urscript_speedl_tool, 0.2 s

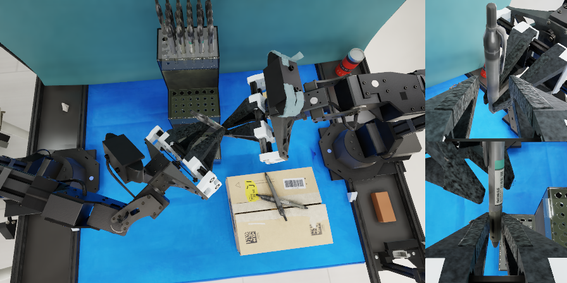R 26 409 147, -87 49 -9, -10 0 100, 8. L -1 382 139, 68 -3 73, 68 -36 -64, 25. Camera 779, 0 96 29, 100 0 0

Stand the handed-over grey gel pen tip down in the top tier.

speedl(in_tool([0.000, 0.000, 0.000, 0.00, 0.00, 0.00]), a=5) # right
rq_move(255) # right
speedl(in_tool([-0.003, 0.003, -0.002, -0.01, -0.01, 0.00]), a=5) # left
rq_move(255) # left
